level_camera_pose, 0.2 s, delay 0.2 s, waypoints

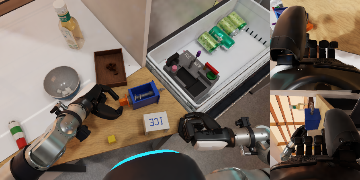R 167 613 173, -48 65 59, -77 1 -64, 7, tips -61 90 180, -67 114 185, -56 85 122, -74 95 117, -93 101 109. L -55 568 210, 79 58 20, 34 -14 -93, 28, tips -25 -72 196, -26 -121 201, -29 -83 134, -49 -88 131, -70 -93 128. Camera 630, 0 91 41, 100 0 0
R542653293452565559423501436007t500500500i500500500m500500500r500500500l500500500 L486642303579558520534486407028t500500500i500500500m500500500r500500500l500500500

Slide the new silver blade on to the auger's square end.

R543650292453561564421502439027t499494503i499505503 L486642302579558520534486407034t500499500i500501500
